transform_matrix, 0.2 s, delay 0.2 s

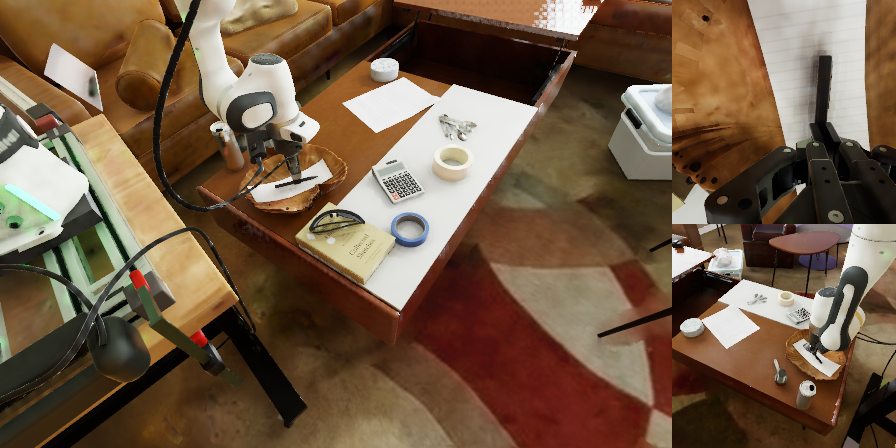R 467 44 29, -3 -2 -100, 42 91 -3, 9. Camera 149 -591 699, 35 51 -79, 76 -65 -9
matrix: -0.906 0.423 -0.026 0.467 0.424 0.906 -0.018 0.044 0.016 -0.027 -0.999 0.029; gripper: 0.009

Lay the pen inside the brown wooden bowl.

matrix: -0.918 0.396 -0.001 0.471 0.396 0.918 -0.003 0.050 0.000 -0.003 -1.000 0.025; gripper: 0.000
